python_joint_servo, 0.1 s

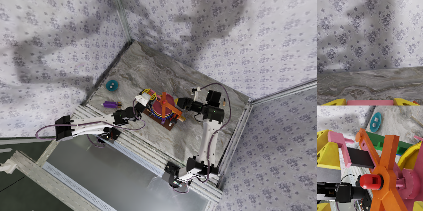R joints 14 115 115 -69 -65 1, 379 -52 279, -7 92 -39, 40 -33 -85, 58. L joints -47 73 42 29 -39 -1, 348 104 280, 99 -10 -4, -10 -99 -1, 31. Camera 168 -44 942, 20 11 -97, 50 -87 0
right.servo_j([0.239, 2.003, 2.012, -1.202, -1.139, 0.017])
right.gripper.move(0.058)
left.servo_j([-0.815, 1.281, 0.730, 0.501, -0.683, -0.018])
left.gripper.move(0.031)

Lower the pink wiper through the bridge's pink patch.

right.gripper.move(0.057)
left.servo_j([-0.818, 1.292, 0.689, 0.578, -0.686, -0.014])
left.gripper.move(0.000)
